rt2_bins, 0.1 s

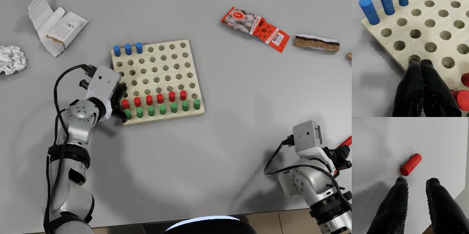R 222 -337 37, 42 -72 -54, -3 -61 79, 18. L 424 106 24, 64 -49 -60, -61 -79 -1, 0. Camera 7 31 963, 34 -4 -94, -11 -99 0

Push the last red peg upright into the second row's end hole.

0 128 128 128 147 99 104 200 128 128 128 128 128 128 255
